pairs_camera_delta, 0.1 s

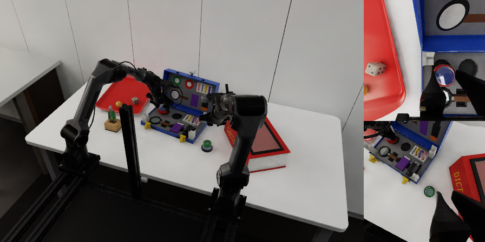R 136 11 1310, -5 36 93, 100 -6 8, 25. L -96 -71 1567, 15 52 84, 89 30 -35, 50. Camera 991, 1 -77 -63

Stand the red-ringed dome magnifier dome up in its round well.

R: position x=+0 y=+0 z=+0 grip=-1 | L: position x=+58 y=+0 z=-27 rotation rx=+2.0 ry=+2.2 rz=-0.3 grip=-13
